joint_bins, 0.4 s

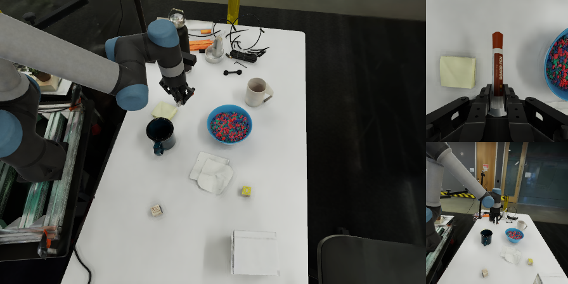R joints -173 -75 120 -137 -91 -55, 477 191 148, 4 -2 -100, 88 -47 5, 16. Camera 558 -362 878, 3 45 -89, 100 -7 0

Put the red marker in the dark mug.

138 113 135 160 65 100 0
